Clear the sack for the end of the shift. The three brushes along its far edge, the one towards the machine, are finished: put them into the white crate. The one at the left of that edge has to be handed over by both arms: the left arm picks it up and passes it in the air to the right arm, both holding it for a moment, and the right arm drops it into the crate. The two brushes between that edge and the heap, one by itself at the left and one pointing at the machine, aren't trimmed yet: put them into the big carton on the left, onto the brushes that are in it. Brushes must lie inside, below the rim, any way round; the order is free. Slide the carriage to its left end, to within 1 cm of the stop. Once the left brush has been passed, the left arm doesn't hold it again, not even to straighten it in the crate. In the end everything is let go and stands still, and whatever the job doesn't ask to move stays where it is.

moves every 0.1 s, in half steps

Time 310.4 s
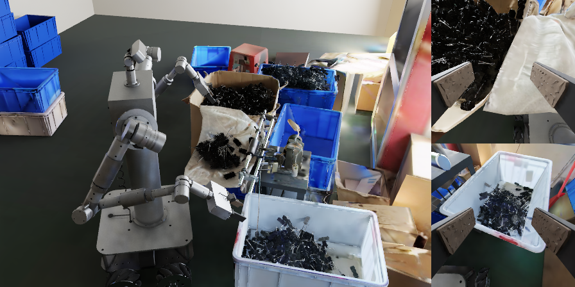C535 R535784531576564510514499401078e390757511 L505768752556582509514501401078e407776748

R490496512498498506465 L507498474501504503468
R478490526496494514465 L511504450498508506468
R467482540496492521484 L523502417499514509487
R459480549495490526500 L528502394500518512500
R454474563493488529500 L535498380499522509500
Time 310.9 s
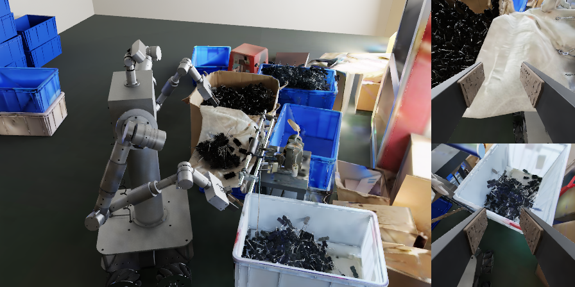C535 R526781540561578512521499402044e402765512 L511767732552585503501502400048e422777745

R452472574491486532500 L538498375499522509500
R463474583490486527500 L539502373500520512500
R475478591491486521500 L542506372501520510500
R486486596493488515500 L544512373499518509500
R495490597492488509500 L544518373499514509500
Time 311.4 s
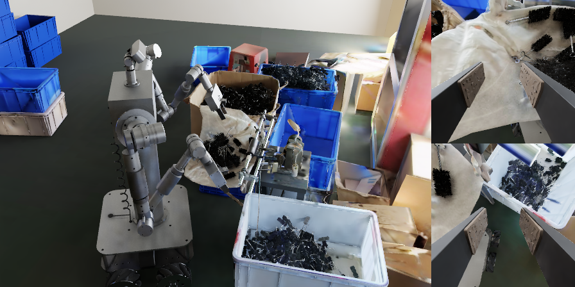C535 R518777561542590512532498405043e437778521 L521768701545589495483503401048e443775733

R502496596492488505500 L546522377500512507500
R508498595493490500500 L547526378500512507500
R508500591493492500500 L547530378498512506500
R510502587493492500500 L548530381498510506500e556472469
R507502574494492498500 L543530392500508507500e560468477
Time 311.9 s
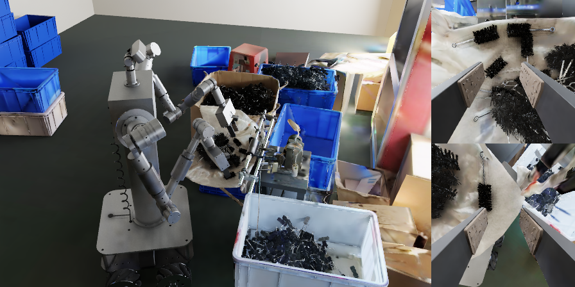C535 R520777588538592509541492409043e455778538 L536776665539591489471501404048e457769719

R506500561496494500500 L540526405501510506500
R505502544497496501500 L528520430500506504500
R502500530 L517514451500502504500
R500500514 L506506475e523486505
L499504494e515494514
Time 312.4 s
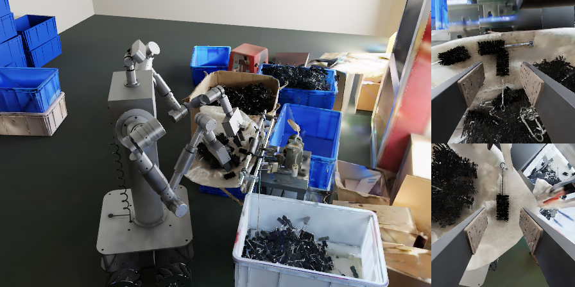C535 R521777597537592508544490411043e459777544 L542779651537592488466501406048e465764714

L498506503
L497506501
L497506501
L497506501
L497504501
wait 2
R509522501502498501500 L504524498
R515544503 L508546495
R513548501501498503500 L508550495
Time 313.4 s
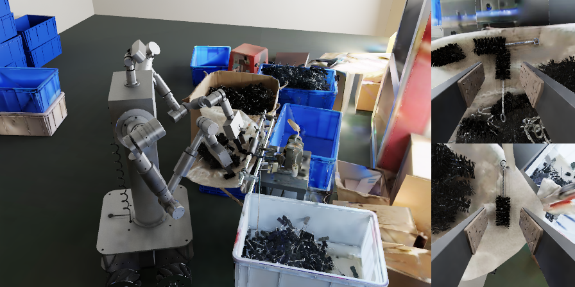C535 R523783598537592510545491411043e456778541 L543785650536592488467501406048e464764716

R512544503502498504500 L510546495499498502500e501502524
R512538503 L510538495e509498527
R511532502 L512530500
R506516502500500500460 L507516500500500500460
R501504498500500500460 L500504500500500500460
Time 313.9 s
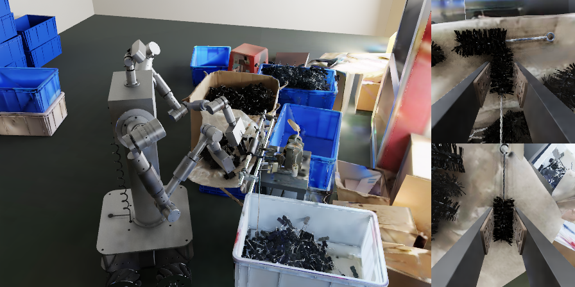C535 R526790599536593511545493411022e453778539 L545793649536593488468500405024e465764719

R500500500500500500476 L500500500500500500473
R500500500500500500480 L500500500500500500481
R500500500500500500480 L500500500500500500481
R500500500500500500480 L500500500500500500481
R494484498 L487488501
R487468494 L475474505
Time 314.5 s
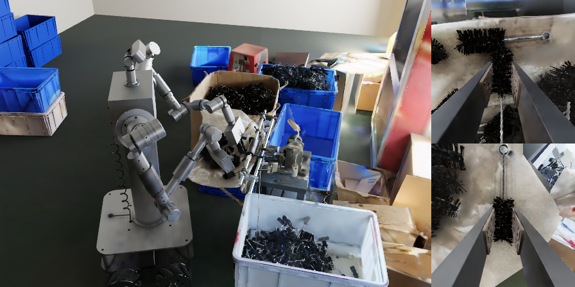C535 R524789598536593511545493411020e453778539 L543791649536592487467500405020e465764719

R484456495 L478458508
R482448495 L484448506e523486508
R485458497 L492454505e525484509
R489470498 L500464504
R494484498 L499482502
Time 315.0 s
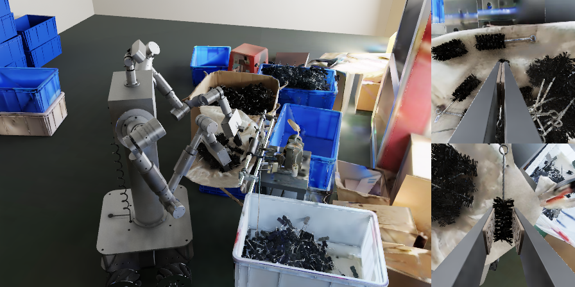C535 R520778597536593511545493411020e457777543 L540781651536593488467500406000e468763720

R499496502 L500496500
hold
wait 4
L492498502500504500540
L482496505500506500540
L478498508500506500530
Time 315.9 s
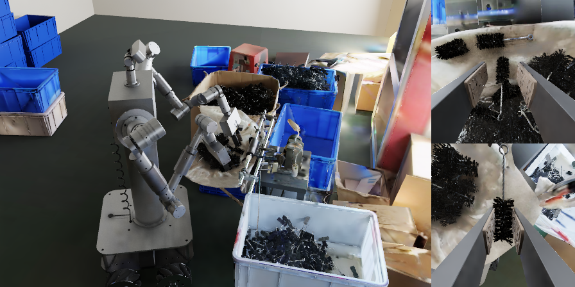C535 R520778597536593511545493411020e457777543 L538780651536592486465500406042e467763721

L478498508501508498508
L481498507501508498500
L485500505
L492500502e504498512
Le508496510
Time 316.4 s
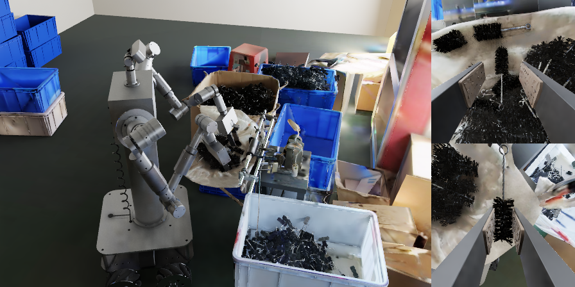C535 R520778597536593511545493411020e457777543 L534780653535592485461500408046e466764723

hold
hold
hold
L508516498
L515532495
L515538495
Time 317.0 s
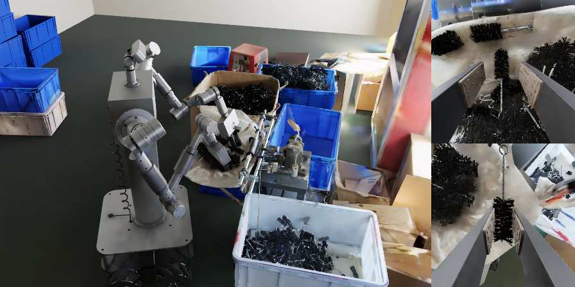C535 R520778597536593511545493411020e457777543 L536784652536592485461500408046e466764724

L515540495
L512536496
L509530497
L509526497
L509524497
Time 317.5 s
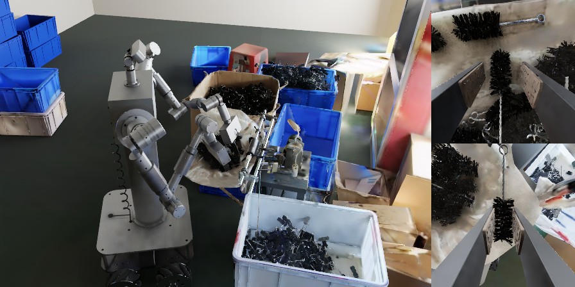C535 R520778597536593511545493411020e457777543 L539792650536592485461500408046e464765725

L506512499501500503460
L500502500501500503460
L500500500500500500473
L500500500500500500487
L500500500500500500483
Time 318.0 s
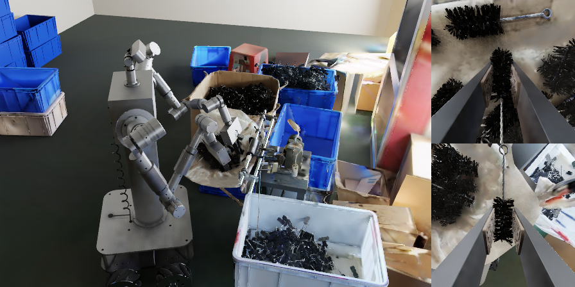C535 R520778597536593511545493411020e457777543 L539794651535593486461500408019e464765725

L500500500500500500483
L500500500500500500483
L493484503
L488468507
L484456506
L481448507
L485458505
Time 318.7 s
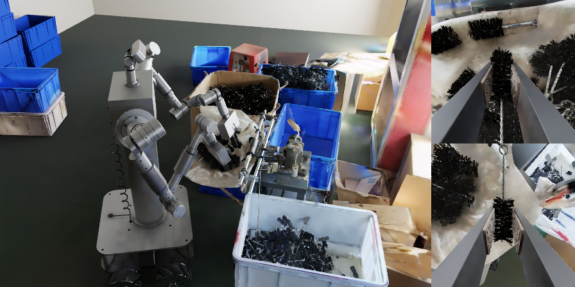C535 R520778597536593511545493411020e457777543 L536784652535593486461501408019e466764725

L491470503
L494484501
L500496500
hold
hold
R490504482502500497490 L503494525
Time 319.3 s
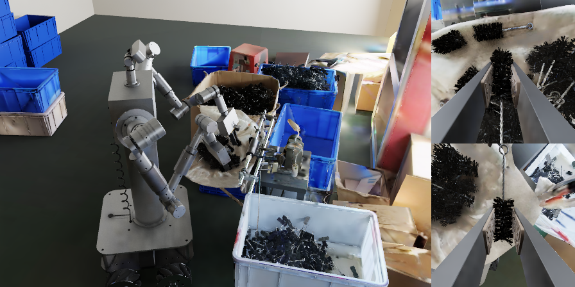C535 R520778596537592511545493411020e455777541 L535780653535593485461500408019e466764725

R482510462506502494490 L508488550
R468518439509502489490 L513484582
R460522422511502486490 L515480605
R456530405513506487490 L518476619
R458534395514508485490 L519476626
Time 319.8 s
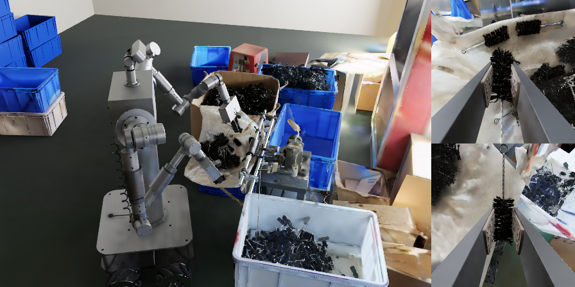C535 R512782578549585521542498409020e427776516 L539775678535593485460500408019e465764739

R483540389509516487490 L519476629
R508546388507524490490 L520474627
R540548402504530493490 L520476627
R562548414500534496490 L519480629e480494561
R576546430500528496490 L518484631e476492559
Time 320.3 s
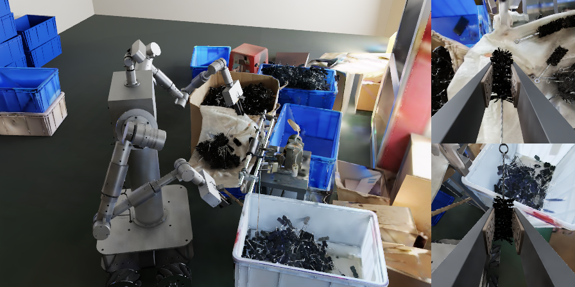C535 R521794552560579511518500402020e403762498 L544768713535593485460501408019e462761757

R577546440501522498490 L516486630
R580548447501518498490 L516490630
R582550450501514498490 L515494631
R580550454500510500490 L515498631499498497490
R579548456500506500490 L515500631
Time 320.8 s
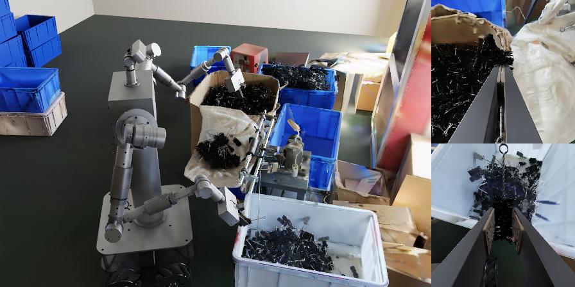C535 R542808538561579503504500400020e414768501 L548767748536592486460501408007e456757773

R578550460500506500490 L514510630
R578550460 L514516630500500500488
R577550462501506498490 L512536622500500500483
R573552461501508498490 L513554616500498500487
R565556466498506499490 L510586585501498503483
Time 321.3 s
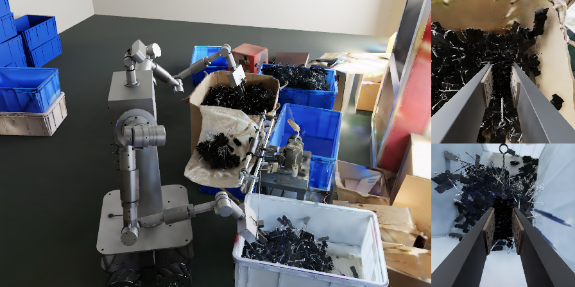C535 R562823527561579499498501400020e428772501 L553777780536592486460501408019e448754783

R561558468498506499490 L506610554501498503483
R556558469501508498490 L503614533500500500483
R551558473501508498490 L501608520
R538556482501506503490 L498588511
R526554488500506507490 L500568504
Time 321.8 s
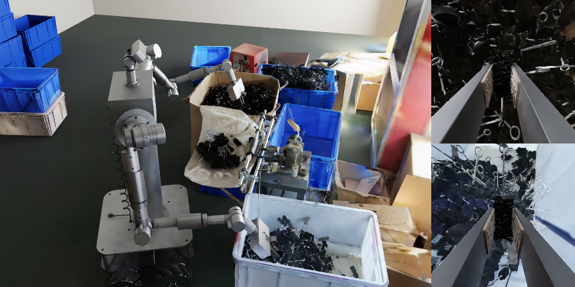C535 R575839520560580495492500400020e439774503 L553803788535592486461501408019e441759781

R515544495500506507518 L499554502499498502521e496516481
R510534499502504508518 L498546499499498502521e497514482
R504518500501502506510 L500524500500500500511
L500504500
hold
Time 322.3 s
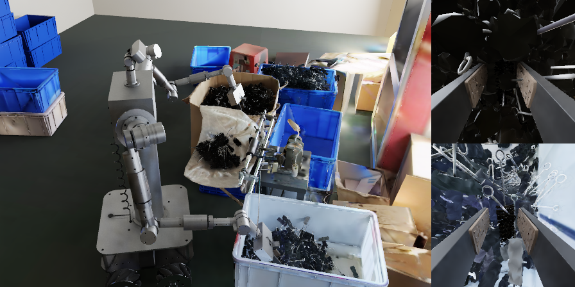C535 R576845519557582494489500401037e444775505 L554811788535593486461501408039e441761778

hold
hold
R485482509500498500500 L499482497
R469462518499494497500 L499466494500502500500
R451440528499490497500 L498446492498506499500
R437426535499488497500 L498428492499506497500
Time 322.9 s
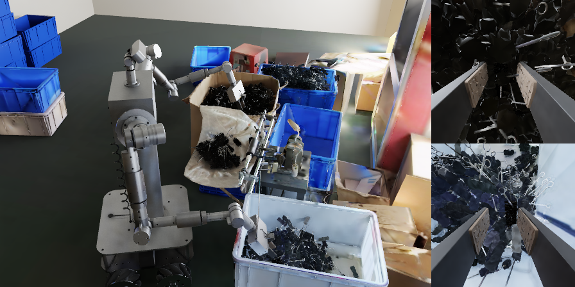C535 R569834524559581497494500400037e436774503 L553802786535592485458501409039e442759780

R428422542500486493500 L499412490499506497500
R420422546502484489500 L499404487498506499500
R415424547503480485500 L497402479499508497500
R413426551503476481500 L495404468499508497500
R412428555502474482500 L489418450499510497507
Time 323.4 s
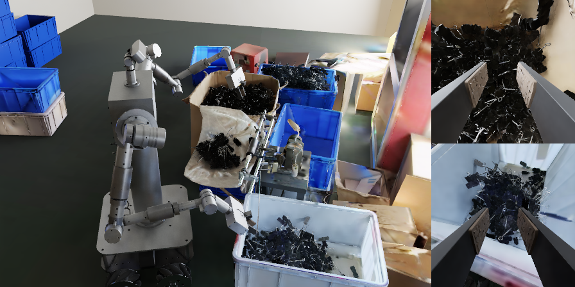C535 R548812538569572511514501401037e412766497 L551777779536592481452501412041e447755783

R412428560501472484500 L487428435499514497507
R418430568498470492500 L483450420498514496500
R422432576496468500500 L480468409498514496500
R435432586493464507500 L477484402499514497500
R442434594490462515500 L478494400499514497500
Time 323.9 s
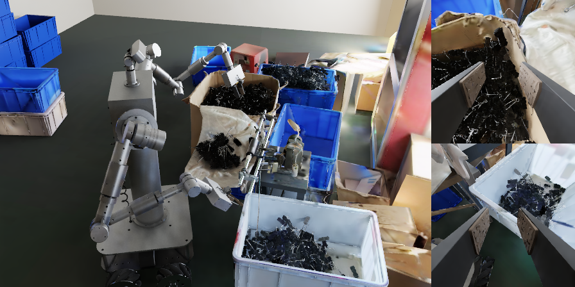C535 R527794559563572529544498410037e407758489 L546766756536590476441501419046e450756779

R456436605486464517500 L478500400497514498500
R468440613482464517500 L477498402498514496500
R486446622479466510500 L476498401499514497500
R499452628475468505500 L477500399498514499500
R511462631474470500500 L478502400497514498500e508522455
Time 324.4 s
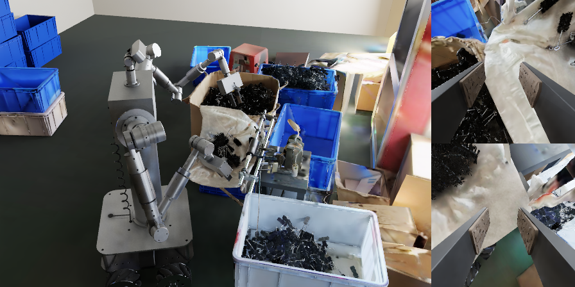C535 R521781590543585529570489429037e452775510 L540767729534589469431501427046e451762770

R521468633473472497500 L478504400498516496500e504522453
R525476631471474493500 L480508399498516496500
R530478631470476490500 L481512400498516496500
R534482629469476489500 L483520401498518496500
R536482628470476488500 L485524402498520496500
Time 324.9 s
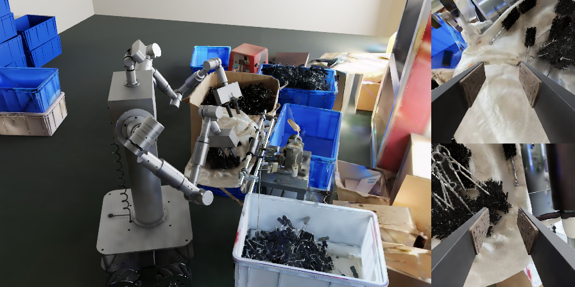C535 R529777624544589514582467454037e485768545 L535770702532587462421503439046e451766759

R547488623472478489500 L486530408498520496500
R553494620470478490500 L490536413498520496500
R560504598473480490500 L493534426497516498500
R566514578478482490500e509456570 L492530438497514498500
R553514551484488495500e492476552 L493522455499510497500
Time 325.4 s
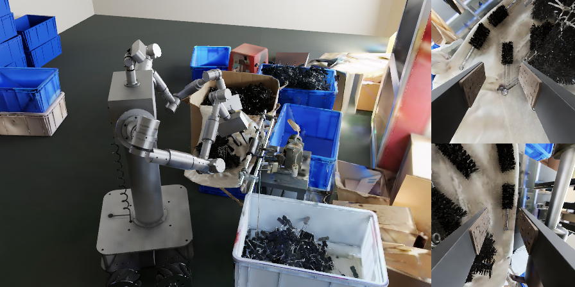C535 R545778650550587500585451480037e495753569 L533778682528585456412505452046e450769752

R535512530491494496500 L496514469498508499500
R518504516 L498506484
R504500505
hold
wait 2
R507516500 L505516492
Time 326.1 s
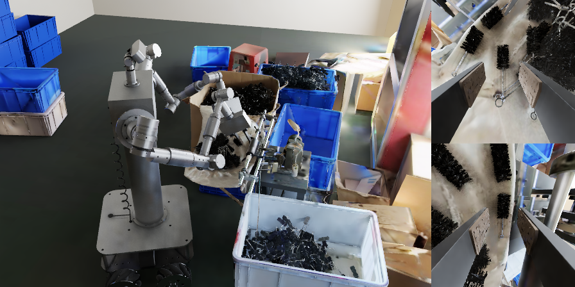C535 R548780653551586499585450483037e495751572 L533780679527584454411504455046e449770751

R517530499501500503500 L511530483
R520536499 L511536479
R520538499e473518502 L513538480503498499500
R517532499e470518507 L511534483
R513528499 L508526484
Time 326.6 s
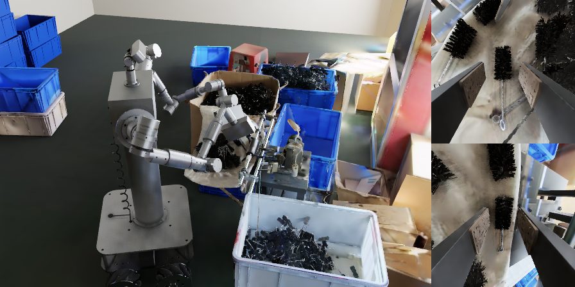C535 R553788653550586500585450484037e492754572 L536789674528585455411505454046e448771748

R512524500 L506522487
R512522500 L507520490
R507510500500500500462 L503512495499500502460
R501502498500500500462e488504504 L501504498500500500460
R500500500500500500482e487506506 L500500500500500500474
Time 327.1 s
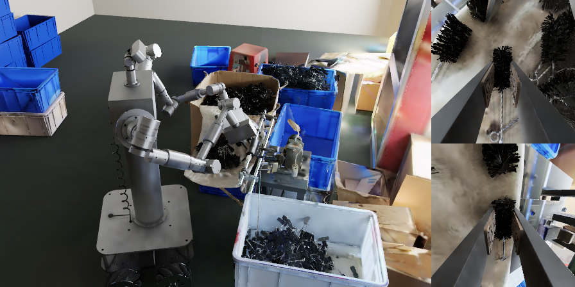C535 R556792653550586499585450484019e490755572 L537792672528585455411505454018e448771747

R499500502500500500482 L500500500500500500483
R499500502500500500482 L500500500500500500483
L500500500500500500483
R491486499 L495484508
R481470500 L492470516
R476458501 L489460521
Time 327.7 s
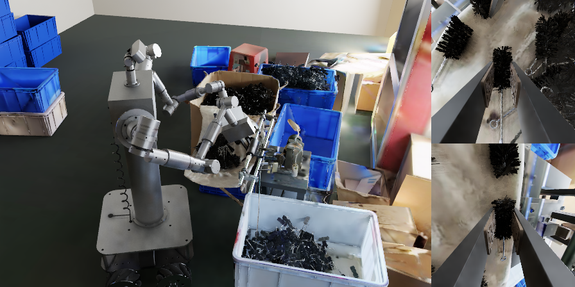C535 R552788652550587499585451484019e489755573 L535788674527585455411505455019e448771748

R473452502 L485454526
R479462503 L489462521
R484472502e483500515 L493472515
R493486500e484504511 L496486507
R496496502
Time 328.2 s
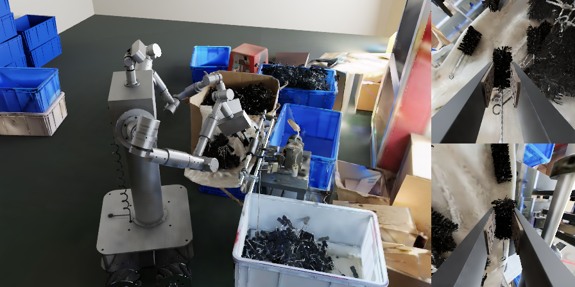C535 R548780653550586500585450484019e488754576 L533781678528585455411505455019e449770750

hold
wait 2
R488492478502504501490 L505496515502496501490
R479486455505510503490 L509490530502492504490
R467480426508516505490 L513484546502488504490
R456472405511520505490 L515480557502484504490
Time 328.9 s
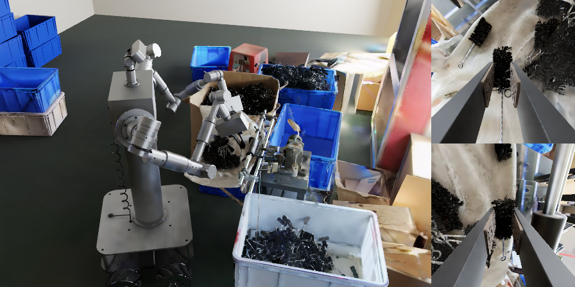C535 R542776641548588500585454474019e485759569 L535779685528586458414503448019e451768752

R452480390511524505490 L518478571506480506490
R450490382513526506490 L522474581506478506490
R452500379515528507490 L524472585506478506490
R453508377515530510490 L523472586506478506490
R453518377515530510490 L523474586506480506490
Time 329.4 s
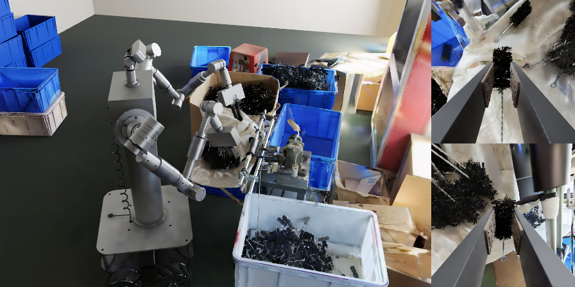C535 R530774613543590500578463450019e476770555 L540772705531590468426501433019e456765758

R455524378516532508490 L522478588506482506490
R463526376518530505490 L519482588504484505490
R473526373519528500490 L518484590502486504490
R491526370523522491490 L515488591502488504490
R505528370526518481490 L514492592503490502490
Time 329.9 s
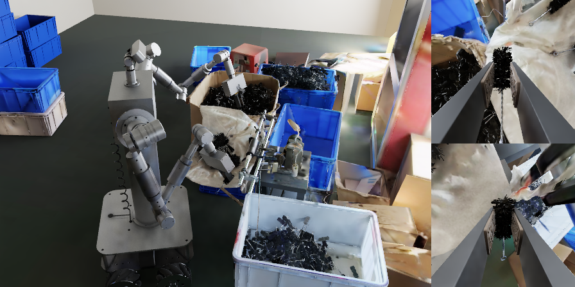C535 R524780576545589509561476424019e446777526 L546768732530592476437501423019e458759768

R527526373528512471490 L511496593502494501490
R544526376529506462490 L510500592
R557530387529504459490 L509506594
R533520431515502476490 L504506553
R537522428516502475490 L504508553
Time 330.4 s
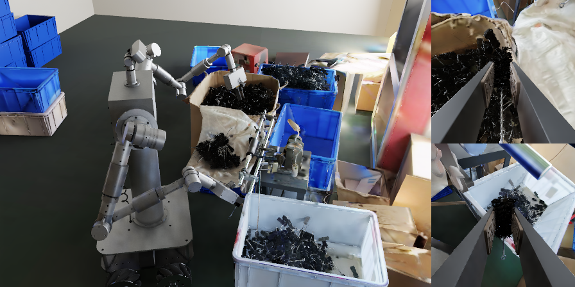C535 R536785551571565526550479416019e404762496 L548768753530593477438501422015e455756776

R568528420526508464490 L506524575
R574550400526518471490 L507536585500498500491
R569564423523528494490 L505554570500498500484
R565578440522538514490 L505568558502498501483
R557584460517540525490 L503582540502498501483
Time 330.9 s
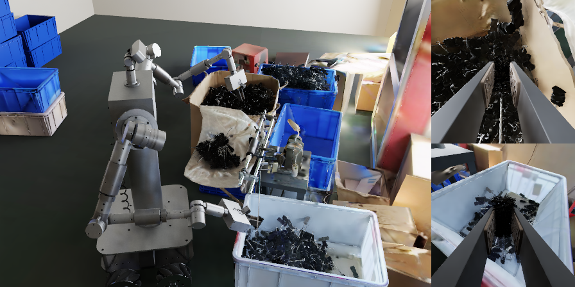C535 R554802530582555518526493404019e403761498 L550781771531593478439502421019e448756781

R549590468512540534490 L502590523500500500483
R540588478508536539490 L500586514
R532590483503530543490 L500578512
R526586486501526543490 L499564509e488518482
R522584488499522542490 L498552506e492514483
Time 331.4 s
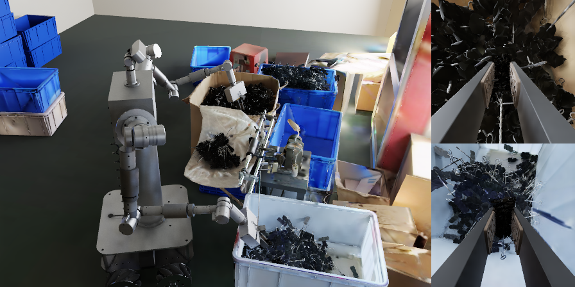C535 R562827524557582499496501400019e427776522 L551802775530593478438501421019e443760778

R519576493499518535490 L500546500
R519568493500514529490 L500542500
R515554495501508520514 L500534500500500500521
R513540499501506510514 L498528499500500500521
R507520500500504504506 L498516499500500500510
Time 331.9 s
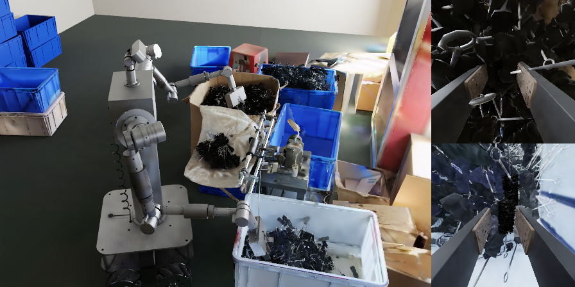C535 R565843523538592495486500401032e444778525 L551811775531593478439501421039e441762775

R502504501 L500504500
hold
hold
hold
R493480507500494493500 L498476496500502500500
R487458513501490484500 L497450493503504499500
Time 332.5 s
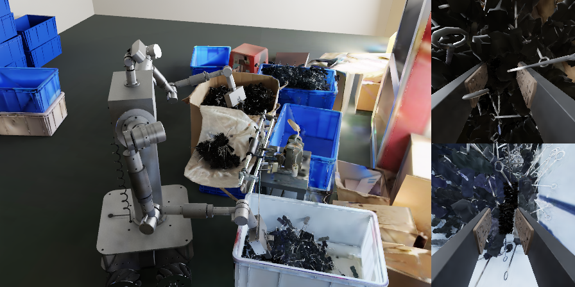C535 R566839524543590495488500401032e441778525 L550808775530593478438501422039e442762776

R474438521501486477500 L499418490504508498500
R464424529498482473500 L499396487504510498500
R448422536500480471516 L499382480504512498500
R433424540501478472516 L498376473507514497500
R424430544504476476500 L504390446509518497500
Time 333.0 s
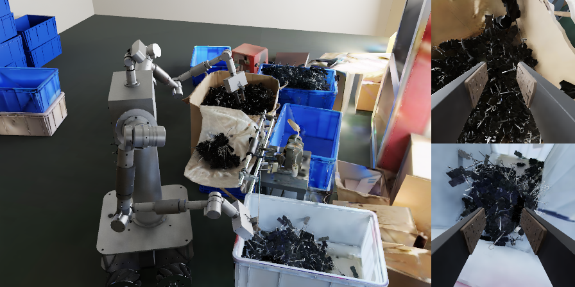C535 R553818533565576506508502400048e414772523 L549779768529593479430506429039e449756780

R420432546504476479500 L507406419510522495500
R419432552505478482500 L511436395510526495500
R422432554505476484500 L512464382510528495500
R428432560508474491500 L513482373512528493500
R432432565509476497500 L513492373512526493500
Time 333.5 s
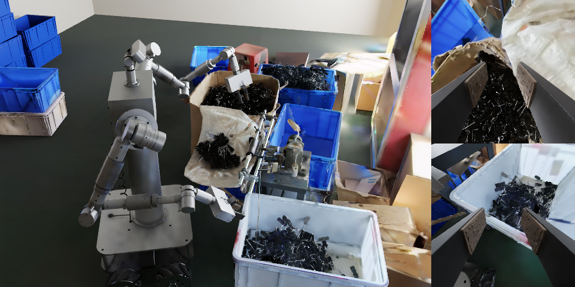C535 R534798549572565527531505405048e391759512 L552767739529594482415517450039e463753773

R440430571512474503500 L511498372512528496500
R446430577513472509500e511492450 L510498371512528496500
R455426581513472509500 L508502370512530493500
R460424581514470511500 L507508371513532494500
R468418579512464510500 L503518373513532494500
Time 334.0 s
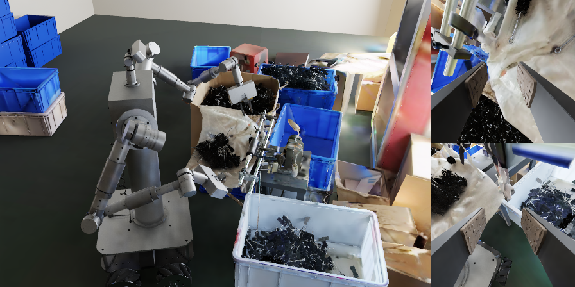C535 R520779571554565553554521419048e399760501 L554769704529595485406525478039e474751759

R474414581510460507500 L500524374514534493500
R487420568508458503500 L495530390516534494500
R497428553506458499500 L491532404513532494500
R501446536504468498500 L495524430509522497500
R503462525504478498500 L495516452507514497500
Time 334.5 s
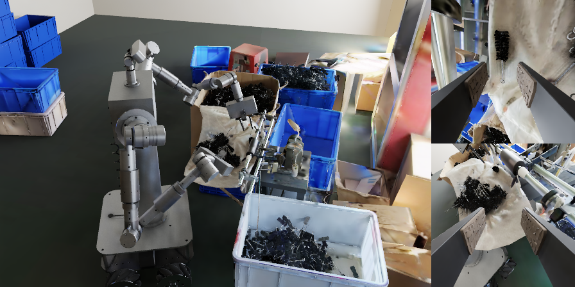C535 R517761585533562571577526442048e431770495 L552776679530595488405530505039e479751748

R502482511501488498500 L496506476503508499500
R501496503 L500502496
hold
hold
hold
L506516499
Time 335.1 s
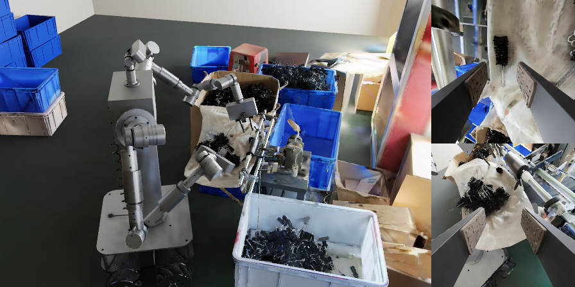C535 R517759587529561573580526446048e436771494 L552777677530595489405531509039e480750747

L512534496501500498500
L513540494
L512542496
L512536496
L509532497
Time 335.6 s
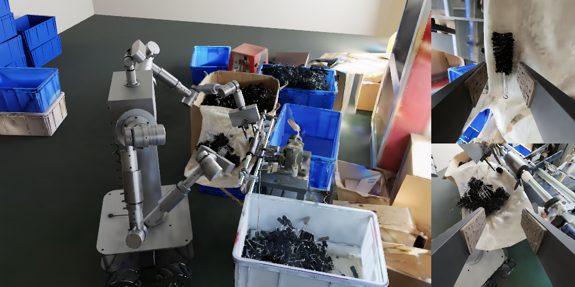C535 R517759587529561573580526446048e436771494 L556786676531595489406532509039e478752746

L507526497
L507524497
L504512498500500500462
L500502500500500500462
L500500500500500500482
